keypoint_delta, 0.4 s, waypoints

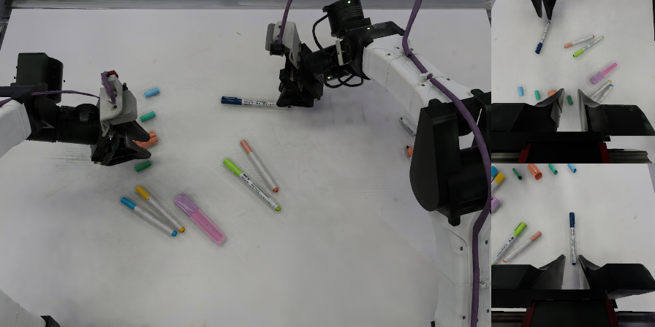R 67 744 482, -79 61 9, 13 2 99, 25. L -182 698 349, 86 49 13, 16 -2 -99, 32. Camera 802, -1 91 41, 100 1 0

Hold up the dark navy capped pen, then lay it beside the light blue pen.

R485496505500499492499498501 L500500500501499496499499504
